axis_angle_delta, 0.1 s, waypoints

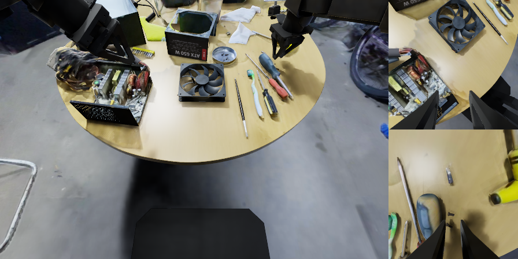R 712 -248 37, 2 0 -100, 35 -94 0, 20. L 522 169 178, 17 -45 -88, -68 -69 23, 39. Base. Camera 219 25 407, 50 0 -87, 0 -100 0

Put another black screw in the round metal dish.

right position: -0.1 0.0 -0.7; gripper: 2.1
left position: 0.0 0.0 0.0; rotation: 0.27 0.81 -0.52 0.5; gripper: 4.0
base: 0.0 0.0 0.0
